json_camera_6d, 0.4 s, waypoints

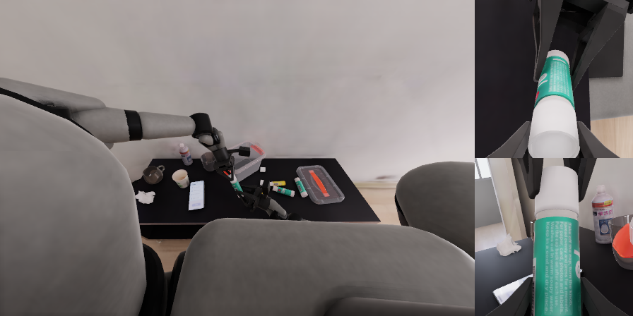R 8 138 575, -90 -42 14, 37 -53 76, 29. L -25 76 548, 34 84 41, -4 45 -89, 27. Base. Camera 623, 0 -70 -72
{"right": {"position": [0.008, 0.138, 0.575], "rotation": [0.243, -0.734, -0.634, 0.372, -0.533, 0.760], "gripper": 0.029}, "left": {"position": [-0.025, 0.076, 0.548], "rotation": [0.939, -0.288, -0.190, -0.041, 0.453, -0.891], "gripper": 0.027}, "base": [0.000, 0.000, 0.000]}

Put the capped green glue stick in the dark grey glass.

{"right": {"position": [0.008, 0.134, 0.574], "rotation": [0.245, -0.732, -0.635, 0.368, -0.536, 0.760], "gripper": 0.000}, "left": {"position": [-0.019, 0.084, 0.553], "rotation": [0.939, -0.284, -0.196, -0.048, 0.456, -0.889], "gripper": 0.000}, "base": [0.000, 0.000, 0.001]}
